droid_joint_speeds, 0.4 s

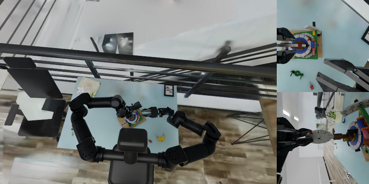R joints -66 -70 98 -119 123 14 -39, 315 -58 356, -9 97 -22, -100 -10 0, 24. L joints -80 38 -84 -119 143 63 66, 309 37 315, 16 -21 -96, -83 -55 -2, 22. Camera 72 -22 1427, 37 1 -93, 8 -100 2

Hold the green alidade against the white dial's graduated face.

[0.06, -0.01, 0.05, -0.04, 0.03, -0.04, 0.09, 0.77, -0.08, 0.03, 0.01, -0.04, 0.13, 0.00, 0.05, 0.78]
